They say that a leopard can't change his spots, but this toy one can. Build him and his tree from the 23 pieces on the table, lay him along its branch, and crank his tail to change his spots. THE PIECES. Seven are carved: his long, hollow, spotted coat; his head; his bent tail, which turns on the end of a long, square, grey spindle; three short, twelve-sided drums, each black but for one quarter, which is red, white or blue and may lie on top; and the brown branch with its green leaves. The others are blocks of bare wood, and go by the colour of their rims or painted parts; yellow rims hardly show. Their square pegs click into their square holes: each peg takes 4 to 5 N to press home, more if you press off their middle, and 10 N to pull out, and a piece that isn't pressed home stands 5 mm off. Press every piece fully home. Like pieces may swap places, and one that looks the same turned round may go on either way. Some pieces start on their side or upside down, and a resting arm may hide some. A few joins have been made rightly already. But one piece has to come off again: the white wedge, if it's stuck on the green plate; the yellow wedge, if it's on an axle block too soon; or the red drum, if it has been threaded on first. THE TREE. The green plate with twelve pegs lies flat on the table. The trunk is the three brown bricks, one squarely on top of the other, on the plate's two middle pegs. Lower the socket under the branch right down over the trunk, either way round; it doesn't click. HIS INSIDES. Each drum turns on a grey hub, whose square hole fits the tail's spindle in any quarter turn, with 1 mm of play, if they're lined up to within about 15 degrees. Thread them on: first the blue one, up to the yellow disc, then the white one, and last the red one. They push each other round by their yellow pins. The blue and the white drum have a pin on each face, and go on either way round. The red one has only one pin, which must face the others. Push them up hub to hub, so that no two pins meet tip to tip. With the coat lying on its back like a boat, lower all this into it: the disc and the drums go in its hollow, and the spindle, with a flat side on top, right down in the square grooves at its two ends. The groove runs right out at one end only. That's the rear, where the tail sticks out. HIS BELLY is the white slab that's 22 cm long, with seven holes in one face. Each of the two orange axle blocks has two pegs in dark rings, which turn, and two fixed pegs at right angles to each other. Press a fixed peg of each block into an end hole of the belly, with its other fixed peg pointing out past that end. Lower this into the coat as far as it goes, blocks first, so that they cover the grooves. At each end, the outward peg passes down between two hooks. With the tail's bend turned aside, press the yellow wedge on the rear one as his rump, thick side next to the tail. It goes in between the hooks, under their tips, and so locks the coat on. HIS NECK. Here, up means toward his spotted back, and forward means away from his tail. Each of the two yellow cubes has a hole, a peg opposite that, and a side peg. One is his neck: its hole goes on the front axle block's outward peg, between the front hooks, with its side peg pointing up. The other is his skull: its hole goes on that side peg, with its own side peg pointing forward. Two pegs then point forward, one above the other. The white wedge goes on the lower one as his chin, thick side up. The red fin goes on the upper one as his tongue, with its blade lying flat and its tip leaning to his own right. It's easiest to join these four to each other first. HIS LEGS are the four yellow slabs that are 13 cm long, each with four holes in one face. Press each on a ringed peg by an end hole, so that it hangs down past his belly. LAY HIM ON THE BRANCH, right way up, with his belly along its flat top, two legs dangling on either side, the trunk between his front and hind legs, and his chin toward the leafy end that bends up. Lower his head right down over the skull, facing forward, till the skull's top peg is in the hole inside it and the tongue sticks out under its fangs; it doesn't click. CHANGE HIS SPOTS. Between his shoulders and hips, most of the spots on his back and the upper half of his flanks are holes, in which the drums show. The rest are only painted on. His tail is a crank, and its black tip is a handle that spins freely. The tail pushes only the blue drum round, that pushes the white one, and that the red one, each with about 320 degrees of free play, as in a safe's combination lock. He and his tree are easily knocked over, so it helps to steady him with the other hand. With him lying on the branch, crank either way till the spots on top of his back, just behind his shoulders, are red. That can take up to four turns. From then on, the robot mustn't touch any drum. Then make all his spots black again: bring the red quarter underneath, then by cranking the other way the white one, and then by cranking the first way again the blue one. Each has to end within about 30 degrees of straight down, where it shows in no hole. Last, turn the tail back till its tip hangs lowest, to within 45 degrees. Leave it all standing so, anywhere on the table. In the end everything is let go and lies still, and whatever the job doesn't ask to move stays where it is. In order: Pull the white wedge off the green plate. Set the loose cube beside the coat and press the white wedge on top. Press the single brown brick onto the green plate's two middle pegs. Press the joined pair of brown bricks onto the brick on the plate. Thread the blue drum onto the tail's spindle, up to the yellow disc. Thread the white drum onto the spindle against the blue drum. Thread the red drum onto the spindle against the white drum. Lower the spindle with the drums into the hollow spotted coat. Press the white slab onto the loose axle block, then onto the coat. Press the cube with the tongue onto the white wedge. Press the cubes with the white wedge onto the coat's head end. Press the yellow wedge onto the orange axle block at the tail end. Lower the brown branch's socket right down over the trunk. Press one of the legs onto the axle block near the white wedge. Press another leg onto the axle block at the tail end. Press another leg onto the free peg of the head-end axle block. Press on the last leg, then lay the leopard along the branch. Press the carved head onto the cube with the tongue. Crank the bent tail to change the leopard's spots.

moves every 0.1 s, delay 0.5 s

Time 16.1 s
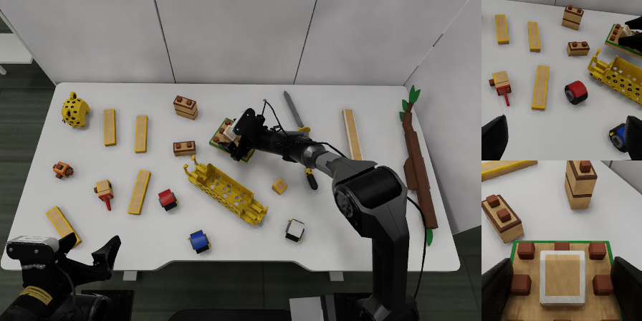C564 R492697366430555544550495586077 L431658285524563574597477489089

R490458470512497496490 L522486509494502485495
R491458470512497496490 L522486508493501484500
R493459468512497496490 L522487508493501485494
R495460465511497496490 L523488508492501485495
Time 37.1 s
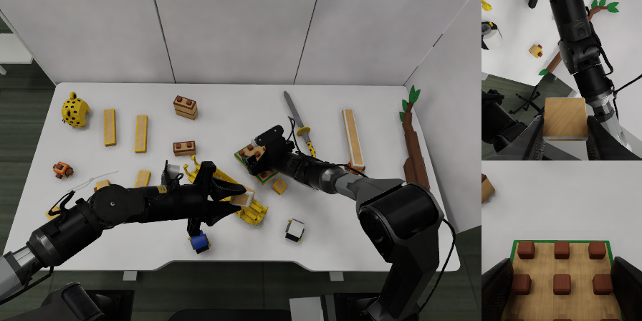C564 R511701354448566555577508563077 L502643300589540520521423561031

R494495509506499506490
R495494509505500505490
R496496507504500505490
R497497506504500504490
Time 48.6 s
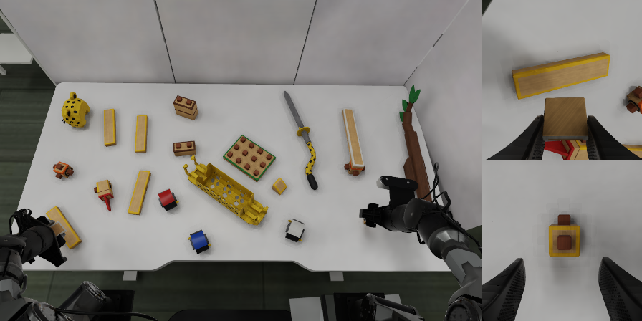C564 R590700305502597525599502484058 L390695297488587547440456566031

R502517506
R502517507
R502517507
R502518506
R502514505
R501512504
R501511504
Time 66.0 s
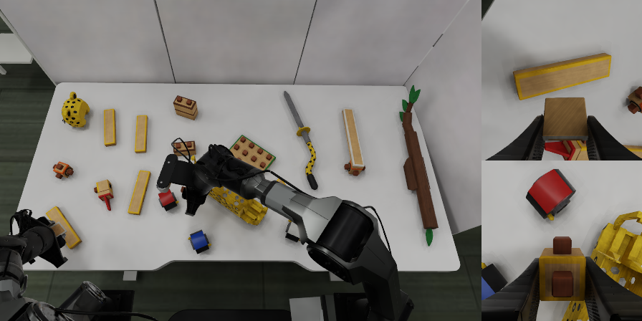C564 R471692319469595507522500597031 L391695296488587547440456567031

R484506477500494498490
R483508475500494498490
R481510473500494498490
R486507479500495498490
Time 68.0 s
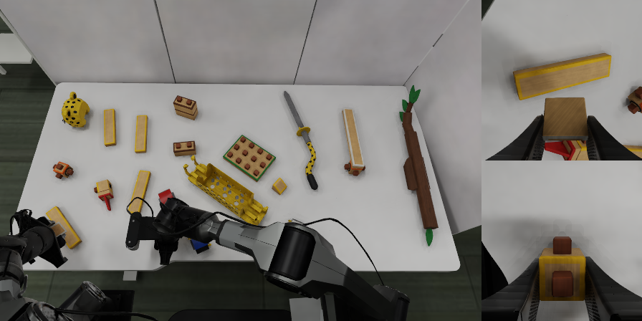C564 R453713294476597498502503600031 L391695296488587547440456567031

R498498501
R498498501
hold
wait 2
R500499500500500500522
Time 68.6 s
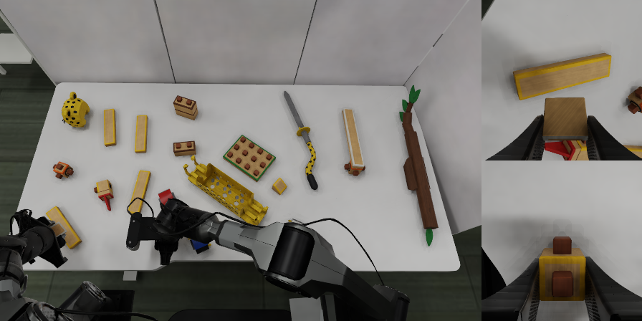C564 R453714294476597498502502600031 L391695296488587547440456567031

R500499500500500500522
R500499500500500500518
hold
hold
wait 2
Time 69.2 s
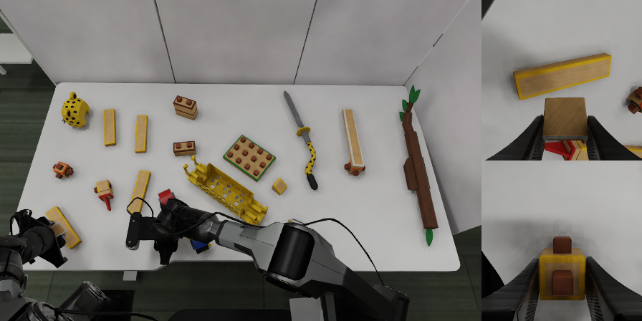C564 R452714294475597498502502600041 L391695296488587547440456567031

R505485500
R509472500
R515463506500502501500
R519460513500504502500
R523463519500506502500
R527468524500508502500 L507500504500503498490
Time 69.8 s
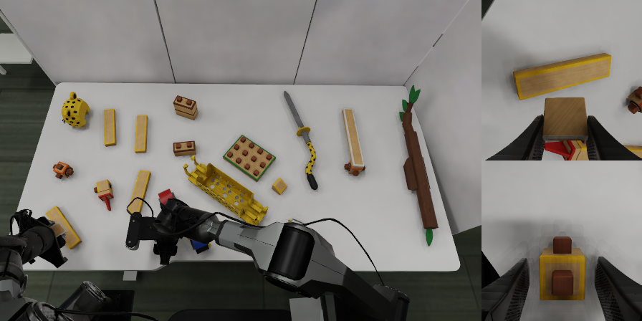C564 R452714294475597498502502600051 L391695296488587547440456567031

R529471525500509503500 L513500508500505496490
R530473526500510503500 L518500511500507495490
R522480520500508503500 L515500509500506495490
R522480519500509504500 L520498511500507494490
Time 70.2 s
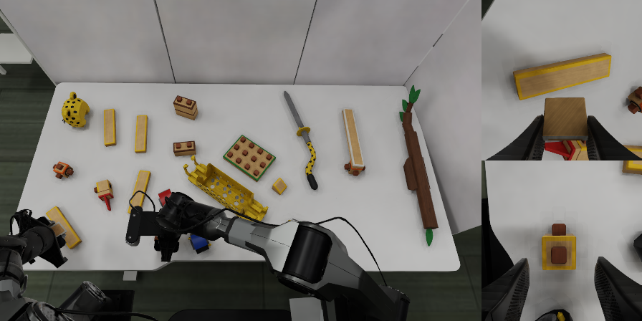C564 R455703296472596500504501600051 L391695296488587547440456567031

R525479520500510505500 L526497514500509493490
R529476523500511506500 L532497517500511491490
R521480519500509505500 L524498513500508493490
R523480518500510506500 L526497511499508493490
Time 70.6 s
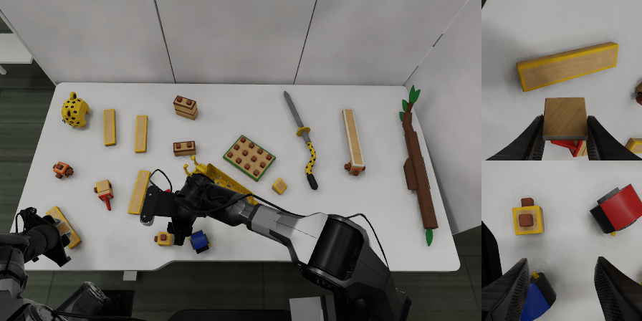C564 R463695302471596503511501599051 L393696297492588547442458570031

R527480517501510506500 L530497510499510492490
R532478519501512506500 L535497511498511491490
R524482516501509505500 L527497508498509492490
R525482514501510505500 L528496506498509492490
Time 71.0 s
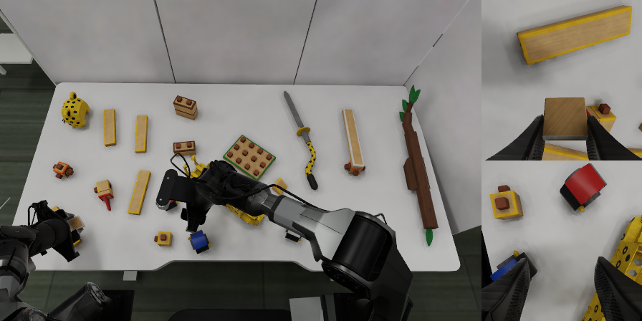C564 R472689309468594506520500598051 L401696301501589546447461575031

R530482513501511506500 L531496505497510492490
R536480515501513507500 L537496505497511491490
R527484513501510506500 L529496503497508493490
R528484511501510505500 L529496501497508493490
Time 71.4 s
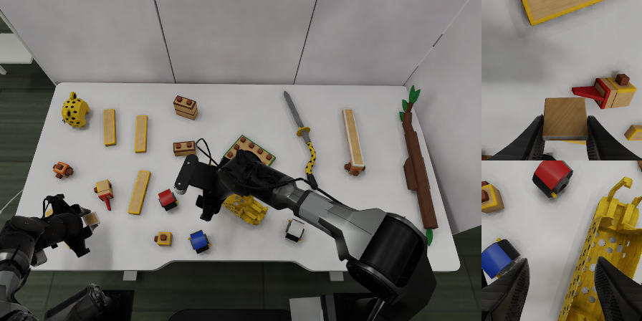C564 R481682315464593512531500595051 L411696303514589543454468582031

R532484509502511505500 L532495500496510493490
R539483510502513506500 L537495498495512492490
R529486509502511506500 L528495499496509493490
R530487507502511506500 L528495496496508493490
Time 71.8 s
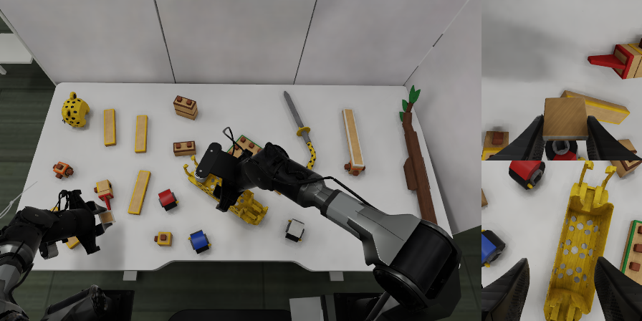C564 R491677319461591517540500591051 L420696304526589538461474588031

R533487505502512506500 L531495494495510493490
R540486504503514506500 L536494492494511493490
R530488504502511505500 L528495494495508494490
R531490502503511506500 L527495492495508494490
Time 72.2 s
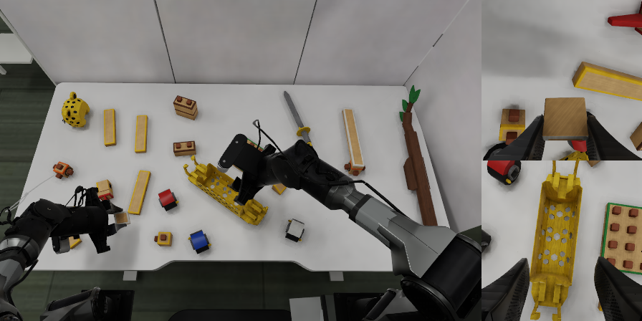C564 R501673321460589523549499587051 L429696303534589531469479593031

R535490500503512506500 L528495490494510494490
R542490499504514507500 L532494487493511494490
R531491500503511505500 L525494490495508495490
R531493498504512505500 L520498491496506496490
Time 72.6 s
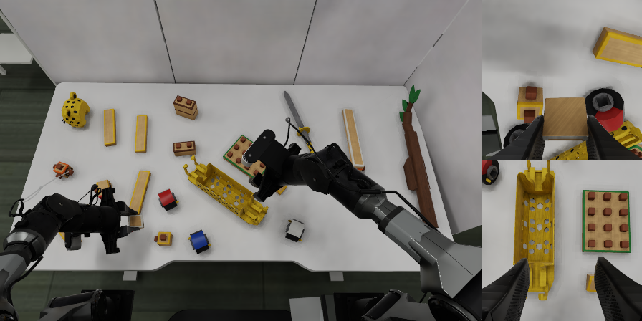C564 R513669323459586531560499580051 L439695301543588521480486597031

R535494495504513505500 L517502492496506496490
R541495493505515506500 L517505492496506496490
R529496496503511505500 L512503494497504497490
R526497495503511505500 L507505496498502498490
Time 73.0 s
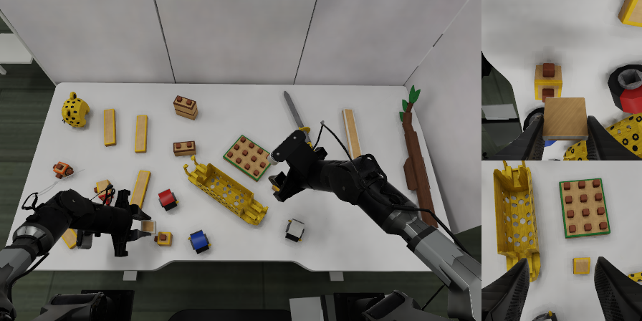C564 R525666323460583539570500572051 L447694297549587511490493599031

R525498494504511504500 L504507497
R526499493504511504500 L503508498
R523499494504510504500 L503507498
R518499496503508503500 L503506498
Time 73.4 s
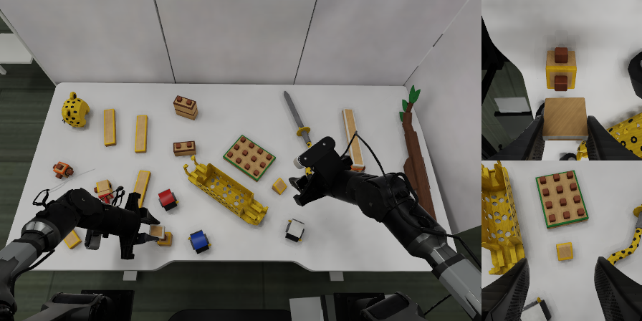C564 R535665321462580547577500563051 L451695295552585505495497600031

R514499496503507503500 L503503498
R512499497502506503500 L502501498
R511499497502506503500 L502500498
R510499498502505503500 L502500497
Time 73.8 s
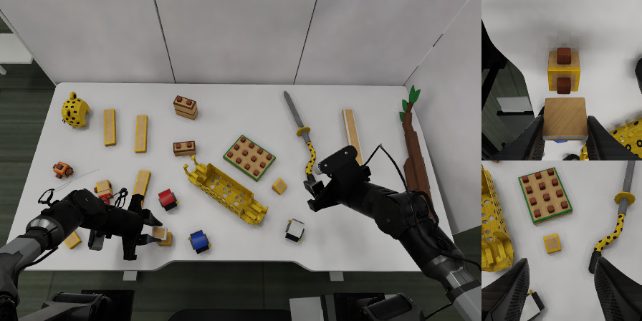C564 R543665318465576554584500555051 L453697294553585503497498600031

R509499498502505503500 L502500497
R509500498502505502500 L502500497
R507499498502504502500 L502500498
R505499499501503502500 L502500498
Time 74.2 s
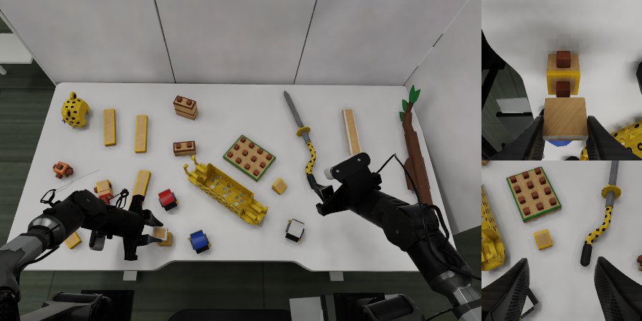C564 R549665316468574559588500548051 L453698294553585504497498600031

R503499500 L502500498
R502499501 L502500498
L502500498
R501498501 L502500498
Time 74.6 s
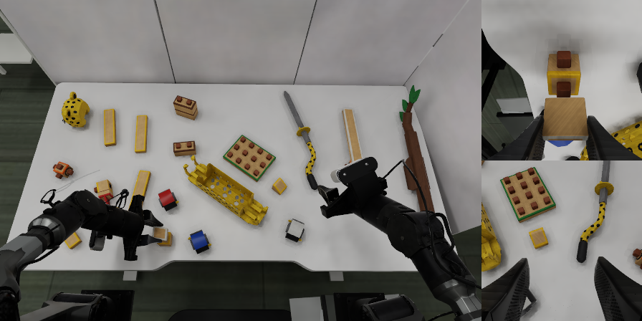C564 R551665315469573561589501545051 L453698294553585503497498600031

L502500498
L502500498
hold
hold
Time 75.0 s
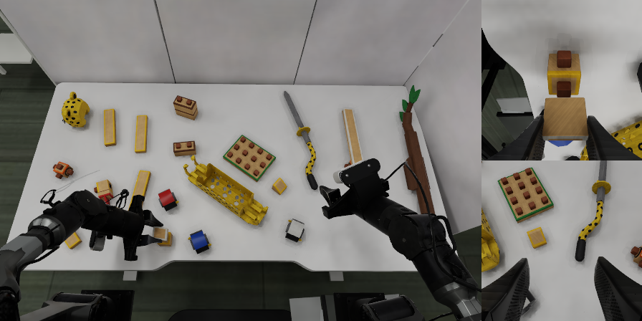C564 R552665315469573561590502543051 L453698294553585503497498600031

hold
hold
hold
hold
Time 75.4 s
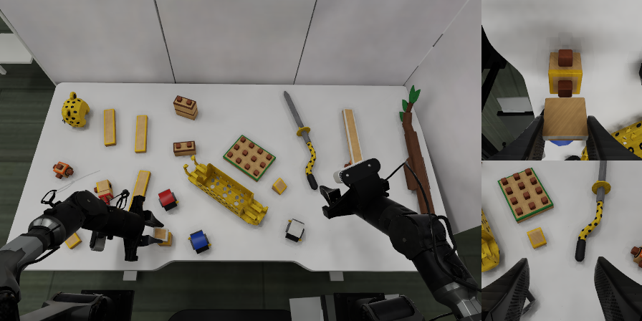C564 R552665315469573562590502543051 L453698294553585503497498600031

hold
hold
L499502500500502499490
L499504500499504499490
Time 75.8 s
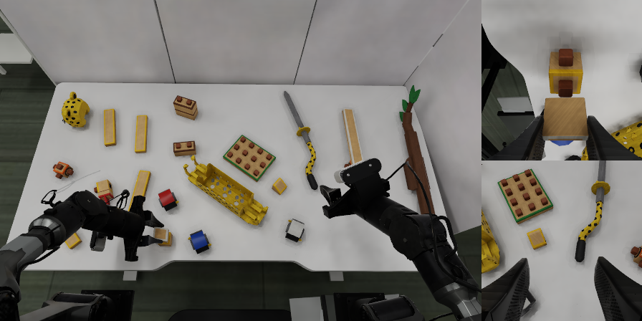C564 R552665315469572562590502543051 L453698294553585503497498600031

L499505500499504499490
L499505501
L499504502
L499504502
L498503503
L498503503
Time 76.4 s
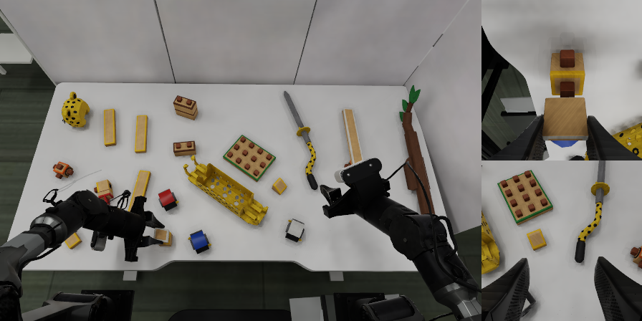C564 R552665315469572562591502542051 L453699293554584501500499600031

L498502503
L498502503
L498502502
L498502502
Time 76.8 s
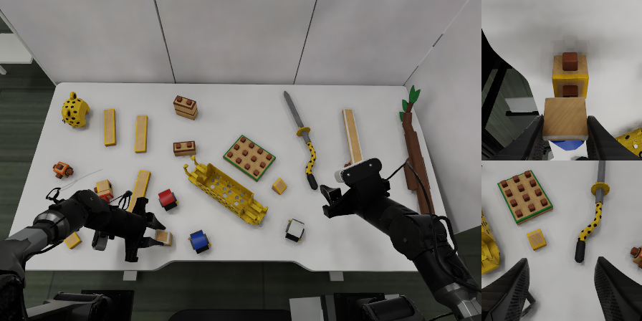C564 R552665315469572562591502542051 L454701293554584499502500600031

L498503502
L498503502
L498503502
L498503502
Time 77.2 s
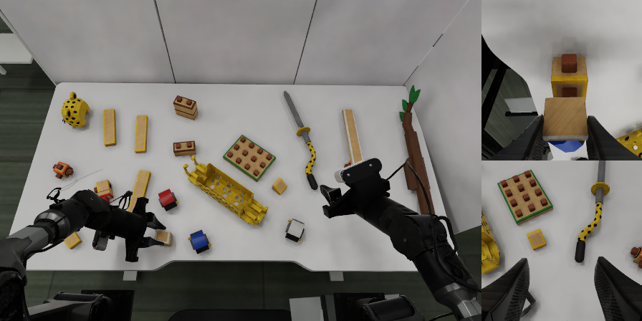C564 R552665315469572562591502542051 L454701293555584499502500600031

L497504502
L497505502
L497506502
L496507501
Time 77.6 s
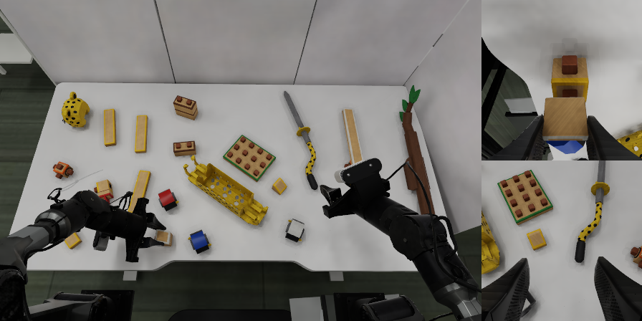C564 R552665315469572562591502542051 L454702293555584499502500600031

L496507500
L496507500
L495507500
L495507500
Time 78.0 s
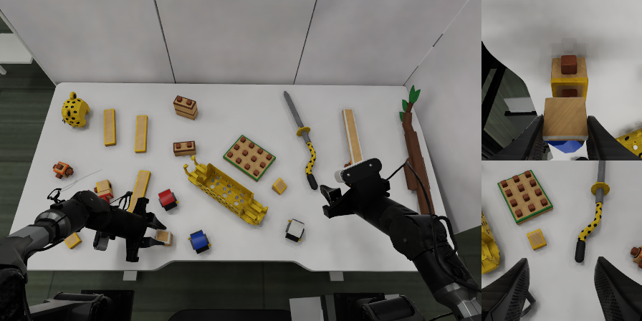C564 R552665315469572562591502542051 L454702293555583499502500600031

L495507500
L495507500
L495507500
L495507500
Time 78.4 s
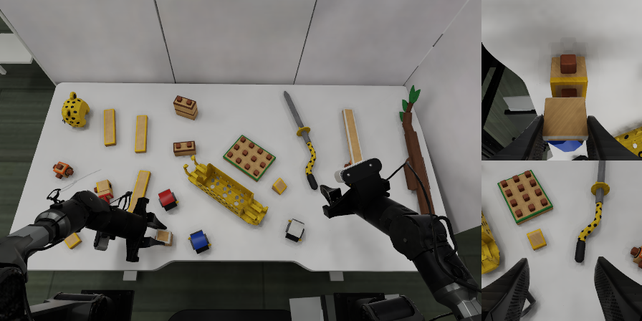C564 R552665315469572562591502542051 L454702293556583499502499600031

L495507500
L495507500
L495504501
L495501503500498502490
L495500503
L495499503
L495499504
L495499504
L495499503
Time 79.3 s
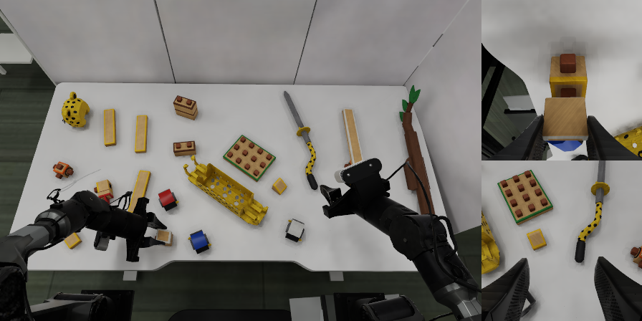C564 R552665315469572562591502542051 L454702293556583499502499600031

L495499503
L496499503
L496499503
L496499503
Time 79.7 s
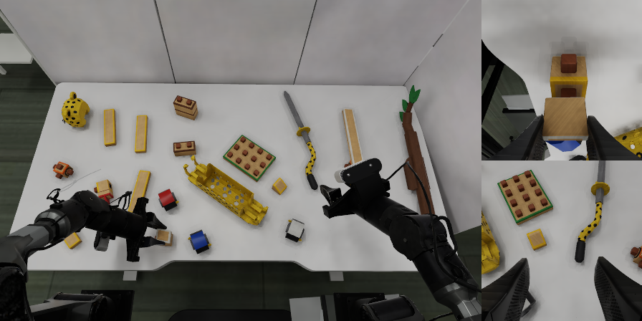C564 R552665315469572562591502542051 L454702293556583500500501600031

L496499503
L497499504
L497499504
L497499503
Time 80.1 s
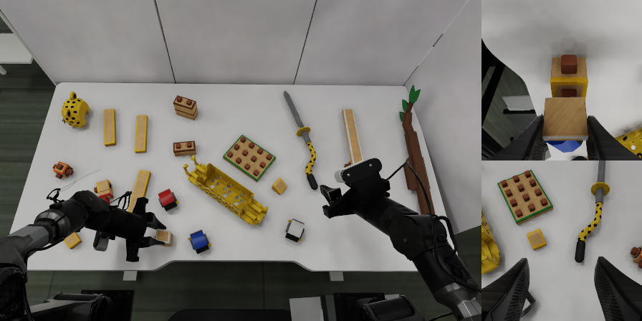C564 R552665315469572562591502542051 L454702293556583499500500600031

L497499503
L497499503
L497499503
L497499504
L498499503
L499499503
L498499503
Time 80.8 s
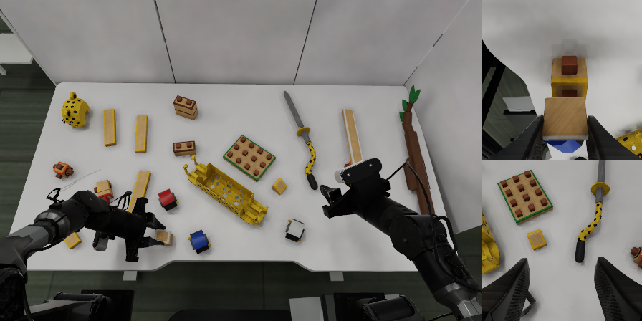C564 R552665315469572562591502542051 L454702293555583499501500600031

L498499503
L498499503
L499499503
L499499503
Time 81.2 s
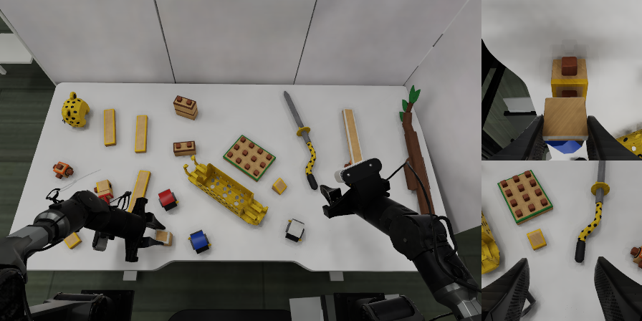C564 R552665315469572562591502542051 L453702293555583499501500600031

L499499503
L499499503
L499499503
L499499503
L499499503
L499499503
L499499503
L500499503
L500499502
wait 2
